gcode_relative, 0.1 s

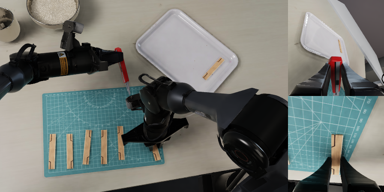R 144 -140 19, -27 -5 -96, 11 -99 2, 13. L 360 -69 109, 15 -95 -28, -57 -31 76, 17. Camera -2 -1 850, 31 -15 -94, -16 -98 10

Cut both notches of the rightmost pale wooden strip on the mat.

T1 G91 G1 X-0.5 Y0.0 Z0.6 A-0.1 B-0.3 C0.0 S0.0
T2 G91 G1 X0.0 Y0.0 Z0.0 A0.0 B0.0 C0.0 S0.0
